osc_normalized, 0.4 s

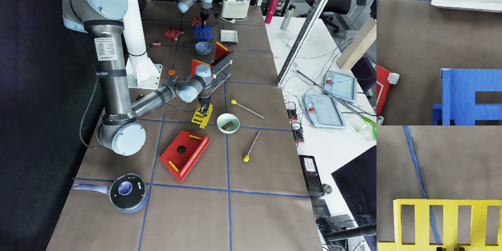R 465 -376 83, 13 -4 -99, 27 96 0, 22. L 416 551 96, -7 34 -94, 18 -92 -35, 9. Camera 404 -1125 1024, -3 57 -82, 100 7 1

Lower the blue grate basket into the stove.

[0.000, 0.000, 0.000, 0.000, 0.000, 0.000, 1.00, 0.000, -0.003, 0.128, 0.000, 0.000, 0.000, 1.00]
